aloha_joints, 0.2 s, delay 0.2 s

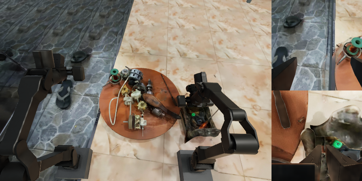R joints -1 88 57 -47 1 -3, 302 -317 72, 21 -2 -98, 4 -100 2, 4. L joints 1 69 74 -43 1 0, 352 313 295, 79 0 -62, 1 -100 1, 69. Camera -100 -8 823, 55 1 -84, 2 -100 0
[0.017, 1.199, 1.288, -0.754, 0.013, -0.007, 0.80, -0.011, 1.537, 0.998, -0.817, 0.015, -0.056, 0.05]

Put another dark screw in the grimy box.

[0.017, 1.199, 1.288, -0.754, 0.013, -0.007, 0.81, -0.137, 1.280, 0.717, -0.817, -0.048, -0.282, 0.00]
